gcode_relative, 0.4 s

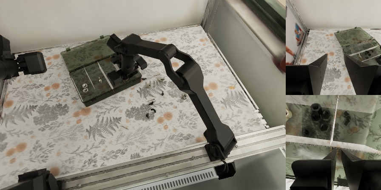R 420 -38 23, 13 9 -99, 41 -91 -3, 9. L 352 300 282, 74 -1 -67, -2 -100 -1, 35. Camera -119 7 716, 52 -12 -84, -23 -97 0

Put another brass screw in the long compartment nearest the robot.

T1 G91 G1 X-11.4 Y4.8 Z52.0 A-0.2 B0.1 C0.2 S10.2
T2 G91 G1 X0.0 Y0.0 Z0.0 A0.0 B0.0 C0.0 S35.1
